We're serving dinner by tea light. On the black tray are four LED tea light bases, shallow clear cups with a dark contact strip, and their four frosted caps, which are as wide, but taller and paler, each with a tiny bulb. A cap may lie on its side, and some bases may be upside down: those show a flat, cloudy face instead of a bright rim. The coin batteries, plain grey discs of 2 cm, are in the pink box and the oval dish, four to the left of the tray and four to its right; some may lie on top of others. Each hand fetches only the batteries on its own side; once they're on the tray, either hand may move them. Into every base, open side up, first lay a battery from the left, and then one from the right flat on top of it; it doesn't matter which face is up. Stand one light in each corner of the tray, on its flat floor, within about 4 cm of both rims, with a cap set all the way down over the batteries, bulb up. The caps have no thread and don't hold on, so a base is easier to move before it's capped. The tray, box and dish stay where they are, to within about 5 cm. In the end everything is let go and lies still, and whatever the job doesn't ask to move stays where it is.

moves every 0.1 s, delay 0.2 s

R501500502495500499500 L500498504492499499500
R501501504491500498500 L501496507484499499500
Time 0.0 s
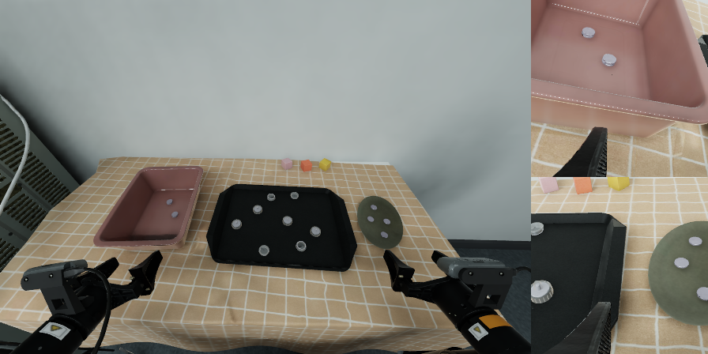C543 R576599297497538593600504501100 L431599294508540591596474503100

R501500505488500498500 L502491514479498497500
R501497506488500497500 L502486518479497496500
R502497509486499496500 L502487524479494495486
R502499510484499495500 L501488528479492493486
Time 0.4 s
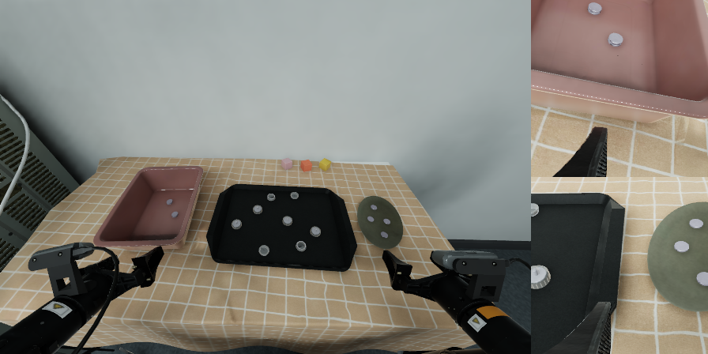C543 R576601298498549587600503501100 L432598297508557581596474509100

R504501513482499495500 L500491531480490493478
R506502514481499494500 L499493533480490494485
R509503516481499493485 L498496534481488493478
R510503517481498493485 L497499535481487493485
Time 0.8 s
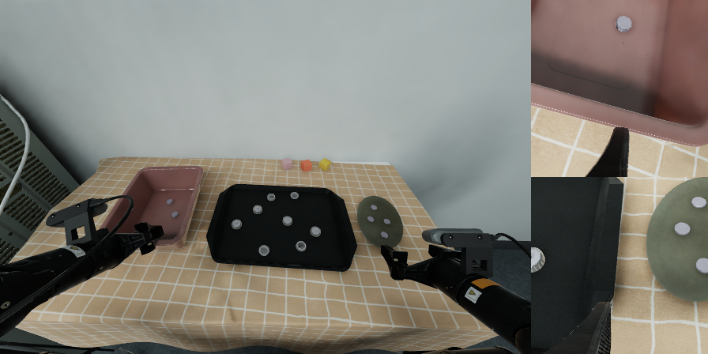C543 R577601302500565576600498502100 L432595306506575566592471525073

R511504519481497494476 L496503535482485494477
R512505520480497494483 L496505535483485494484
R514506522480496494473 L495508534483484495480
R515507522481495494481 L494511534483484495487
